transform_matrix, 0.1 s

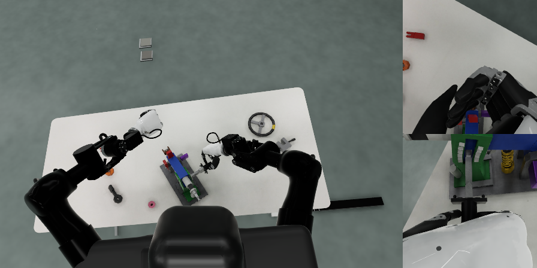R 380 -62 102, -48 40 -78, 85 44 -30, 20, tips -36 124 220, -31 162 204, -40 120 159, -60 125 150, -80 130 142. L 518 161 228, 27 11 -96, 52 -85 5, 43, tips 36 115 225, 30 174 207, 41 123 159, 61 128 151, 82 135 145. Camera 22 -29 1224, 41 -1 -91, -6 -100 -2
right matrix: -0.224 0.845 -0.485 0.380 0.800 0.444 0.404 -0.062 0.557 -0.297 -0.776 0.102; gripper: 0.020; thumb: -0.036 0.124 0.220; index: -0.031 0.162 0.204; middle: -0.040 0.120 0.159; ring: -0.060 0.125 0.150; little: -0.080 0.130 0.142
left matrix: 0.809 0.521 0.273 0.518 0.513 -0.852 0.107 0.161 0.288 0.054 -0.956 0.228; gripper: 0.043; thumb: 0.036 0.115 0.225; index: 0.030 0.174 0.207; middle: 0.041 0.123 0.159; ring: 0.061 0.128 0.151; little: 0.082 0.135 0.145

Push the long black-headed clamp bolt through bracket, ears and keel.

right matrix: -0.225 0.843 -0.488 0.379 0.798 0.447 0.403 -0.059 0.558 -0.299 -0.774 0.102; gripper: 0.000
left matrix: 0.810 0.520 0.272 0.518 0.512 -0.852 0.107 0.161 0.287 0.053 -0.956 0.228; gripper: 0.046; index: 0.030 0.173 0.207
